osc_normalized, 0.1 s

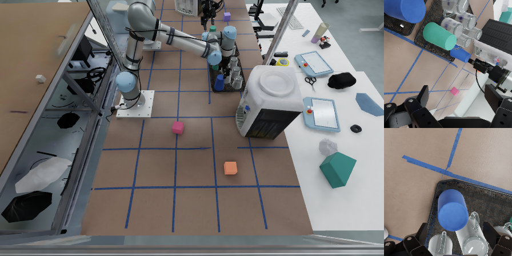R 634 -209 136, 0 0 -100, -30 95 0, 87. L 548 137 270, 12 -78 -61, 55 -46 70, 87. Camera 432 -1123 1004, -2 48 -88, 100 0 -2

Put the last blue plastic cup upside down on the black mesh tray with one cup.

[-0.003, 0.000, 0.006, 0.000, 0.000, 0.000, -1.00, 0.000, 0.000, 0.000, 0.000, 0.000, 0.000, -0.99]
